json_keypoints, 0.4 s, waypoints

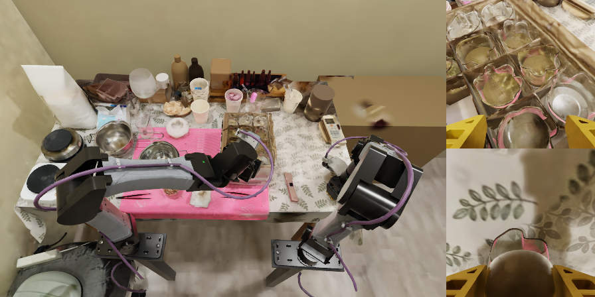R 208 -401 28, -1 1 -100, 49 -87 -1, 43. L 246 -77 170, 70 -41 -58, -51 -86 -1, 56. Camera -171 -28 840, 55 3 -84, 5 -100 0
{"right": {"points": [208.9, -401.1, 148.5, 192.3, -373.0, 28.8, 223.6, -428.1, 28.2]}, "left": {"points": [161.1, -28.0, 239.6, 226.4, -110.0, 169.9, 265.1, -44.4, 170.5]}}

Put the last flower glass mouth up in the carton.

{"right": {"points": [191.0, -374.6, 227.6, 213.3, -363.6, 109.8, 222.4, -381.3, 111.5]}, "left": {"points": [167.9, -11.3, 294.0, 228.8, -106.6, 238.9, 262.1, -42.6, 216.6]}}
